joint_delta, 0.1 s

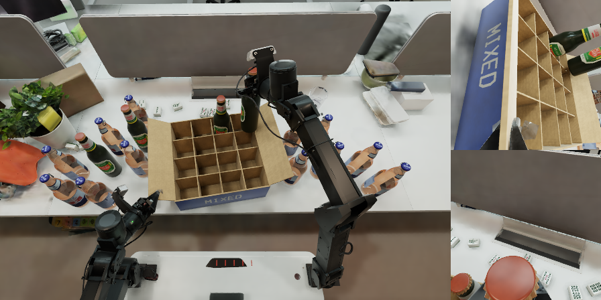R joints 23 115 128 -35 0 0, 543 -80 368, 85 36 -39, 39 -92 0, 29. L joints -4 20 14 -15 19 -54, 235 229 156, 84 -40 -37, 10 -56 82, 4. Camera -8 2 896, 48 0 -87, 0 -100 0

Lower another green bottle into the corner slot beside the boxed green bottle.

R506497504571505502471 L500500500500500500496
